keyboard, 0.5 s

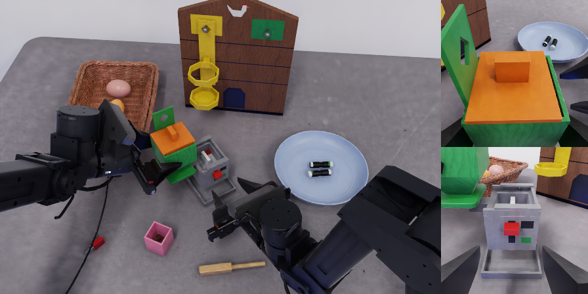R 17 673 457, -50 22 84, 86 1 52, 57. L -96 612 495, 78 42 46, 51 -1 -86, 64. Camera 743, 0 77 64, 100 0 0

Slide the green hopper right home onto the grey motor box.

R> a15 f5 w25 z27 L> x41
